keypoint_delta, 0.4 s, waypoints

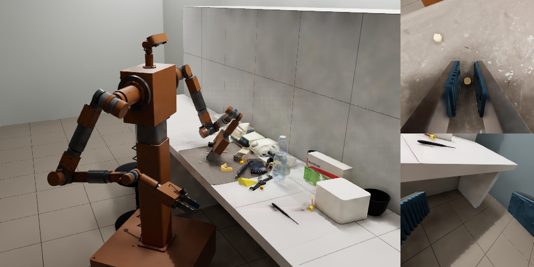R -29 804 1308, 87 37 -33, -24 -29 -93, 88. L 50 830 1880, -56 83 0, 1 0 100, 14. Camera 849, 0 34 94, 100 0 0

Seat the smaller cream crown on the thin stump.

R500501502 L503500500499500486500501515
